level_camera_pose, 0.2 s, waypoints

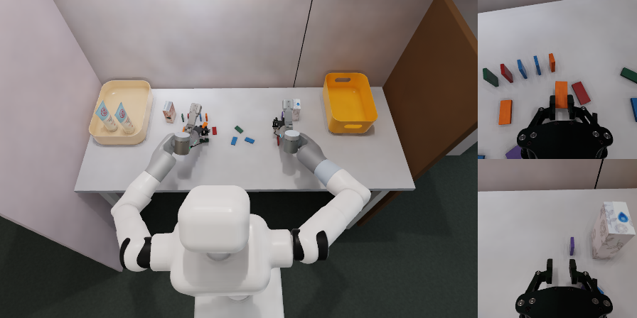R 186 1121 861, -5 52 85, 100 5 3, 25. L -180 1127 823, 21 62 76, 97 -2 -25, 18. Camera 1184, -1 87 50, 100 1 0
R546780465495552585600505503025 L455782456521562576597498475018

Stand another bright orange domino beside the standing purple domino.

R534774460475556579595531507026 L470778454539556573590491458000
